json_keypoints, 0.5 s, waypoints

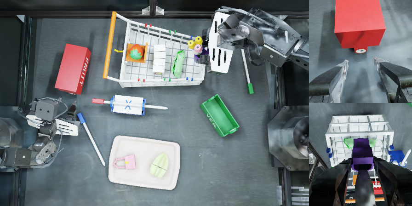R 233 -136 164, 2 25 -97, -99 13 1, 33. L 113 274 38, 78 -17 -60, -22 -98 -1, 43. Camera 0 1 862, 14 -1 -99, 0 -100 1
{"right": {"points": [230.3, -165.9, 280.1, 259.4, -139.2, 163.7, 206.6, -132.5, 164.2]}, "left": {"points": [20.1, 294.2, 110.4, 106.6, 243.4, 37.5, 120.4, 304.8, 38.2]}}

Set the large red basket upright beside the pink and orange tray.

{"right": {"points": [231.0, -166.3, 297.9, 254.4, -138.0, 182.0, 216.2, -133.2, 181.8]}, "left": {"points": [19.8, 294.0, 110.5, 106.4, 243.5, 37.6, 120.1, 304.2, 38.3]}}
